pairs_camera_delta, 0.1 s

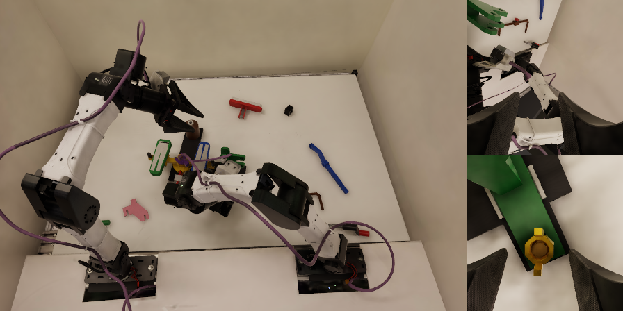R -42 134 972, 37 -12 92, 84 47 -28, 72. L -103 -91 777, 79 14 60, 52 -69 -51, 46. Camera 945, -1 -51 -86

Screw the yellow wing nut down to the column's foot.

R: position x=+4 y=-9 z=-15 rotation rx=+1.1 ry=-7.3 rz=-14.3 grip=+1 | L: position x=+0 y=+0 z=+0 rotation rx=+0.1 ry=+0.0 rz=+0.0 grip=+1
